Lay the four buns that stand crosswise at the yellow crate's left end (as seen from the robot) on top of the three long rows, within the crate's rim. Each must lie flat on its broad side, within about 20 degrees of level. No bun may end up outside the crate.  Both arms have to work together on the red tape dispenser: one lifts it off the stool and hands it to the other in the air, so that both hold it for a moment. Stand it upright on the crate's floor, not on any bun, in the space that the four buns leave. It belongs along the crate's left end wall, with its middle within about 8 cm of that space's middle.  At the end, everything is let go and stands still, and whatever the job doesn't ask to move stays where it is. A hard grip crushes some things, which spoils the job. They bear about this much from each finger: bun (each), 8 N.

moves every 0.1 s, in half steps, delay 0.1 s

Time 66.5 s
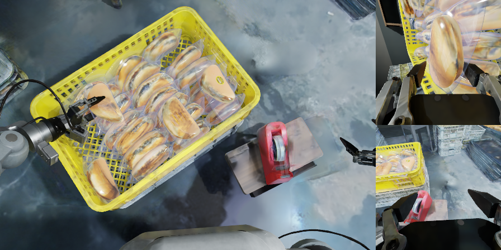C576 R615702300463558572588499547101e623674158 L439739329565550557465587464070e373640220

L472488473489500513500
L472478475482500523500e518392522
L476450482475500532500e541322558
L476444478466502539500
L489430467466504539500
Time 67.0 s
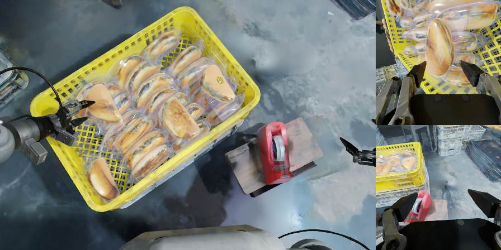C576 R615702300463558572588499547101e623674158 L431734322554570547451571450070e377624218

L496420459468506539500
L506446436467512537509e556414503
L513476417467514537509e540448504
L522492408465514535512
L524496410464516539507
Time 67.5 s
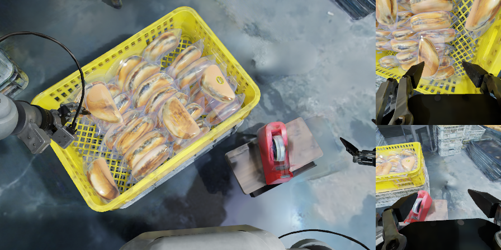C576 R615702300463558572588499547101e623674158 L430722307527595518429532437079e393597224

L524512408464514539507e555460557
L529522404464514539500e552476569
L536528409467514537500
L534532413467514537500
L529532424471510530500
